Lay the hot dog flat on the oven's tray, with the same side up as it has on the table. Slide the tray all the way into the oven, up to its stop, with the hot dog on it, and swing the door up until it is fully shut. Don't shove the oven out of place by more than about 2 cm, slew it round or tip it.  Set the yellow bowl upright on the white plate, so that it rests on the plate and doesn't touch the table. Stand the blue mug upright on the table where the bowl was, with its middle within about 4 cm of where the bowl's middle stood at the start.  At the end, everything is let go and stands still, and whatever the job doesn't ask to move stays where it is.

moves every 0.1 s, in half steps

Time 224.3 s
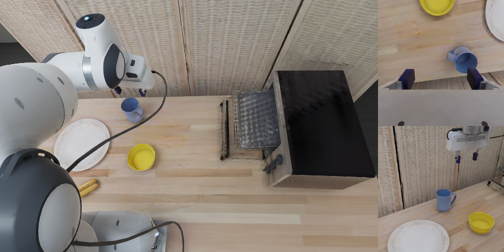C563 R433664366501600504598500482080e435563254

R494526489497508497495
R488552478497516494495
R482574467494524492491
R479588461494528489493
R479590458492530488500
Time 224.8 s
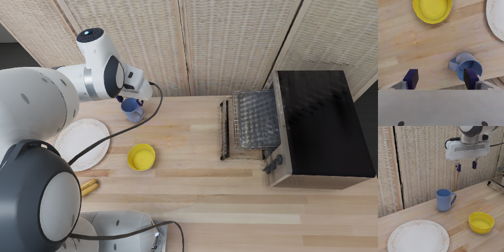C563 R430674362504600500596496471069e434563257

R486564471495522490500
R489562474495522490492
R490564472497524489492
R487576467495528487500
R489560474495520490500
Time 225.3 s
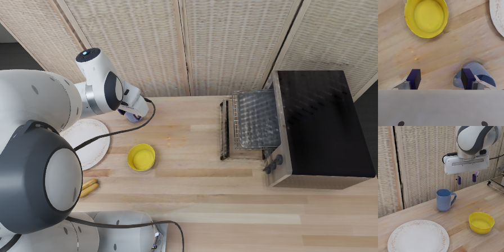C563 R427688356509599495590490457062e433564263

R488564472495520490492
R489568471495524490492
R486578465497528489500
R489560474497520492500
R488564472495520490493
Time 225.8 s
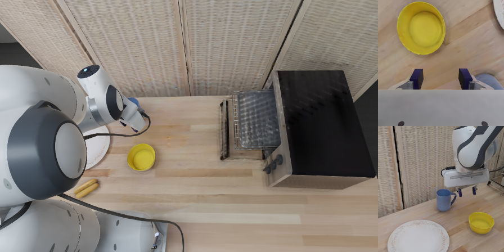C563 R424700350512599490583484446052e432565271

R488566472495524490493
R485572469495526490500
R485560475497520492500
R486554479497516492494
R489546482498514493494
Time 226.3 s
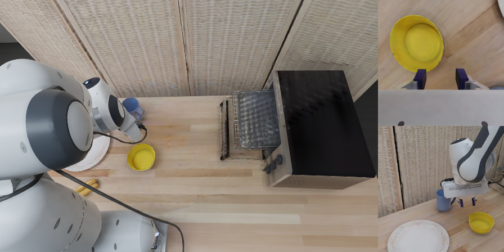C563 R422711345515598485574478436043e431568280

R490540485498514493500
R491534486498512493500
R494528489500510494500
R497520494498508496500
R498516496500506497500
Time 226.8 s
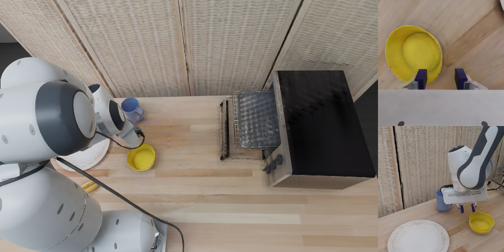C563 R420717342516597482569476432042e430570285

R499516499500506497500
R497516497501506496500
R497518497500508494500
R497516497500506494500
R500512500
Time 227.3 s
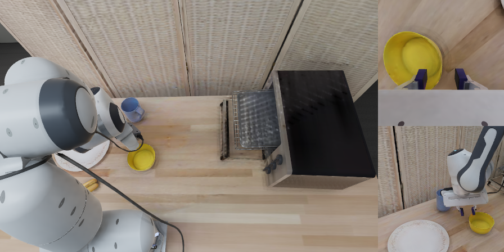C563 R419720340517597480566474430042e430571287

R503506506
R505502507
R506500508
R505500507
R505500507
R505500507
R505500507
R505500507
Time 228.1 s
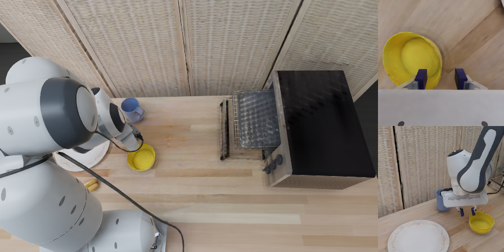C563 R419720340517597480566474429042e429571288

R503502506
hold
hold
hold
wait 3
R504518496
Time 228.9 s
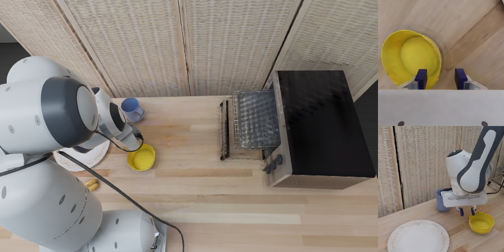C563 R419721341518596481565474429042e429572289

R507538493
R510554490
R511566485
R508558488
R505548491
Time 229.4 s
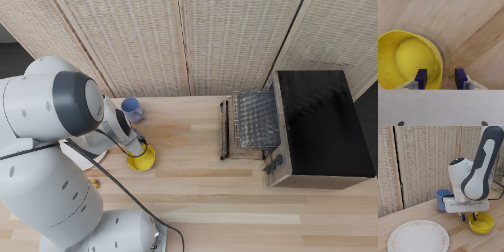C563 R422730339518596481565473429042e429576295

R503530497
R499514501
R497504503501500501460
R497500503501500501460
R499498501501500501475
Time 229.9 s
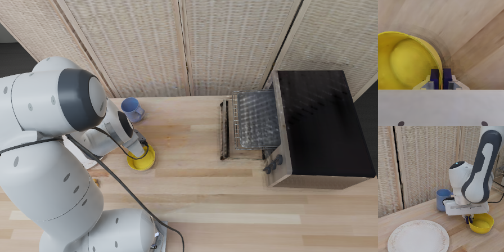C563 R422733339518596480565473429004e428578298

R500498500501500501495
hold
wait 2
R499474499
R499448499
R500414497
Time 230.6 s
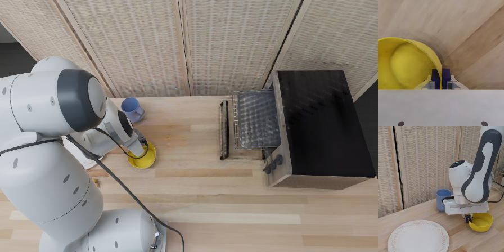C563 R422731340518597481565474429003e429577297

R501384493
R501400487
R504426481
R503456476
R503476476494500503498
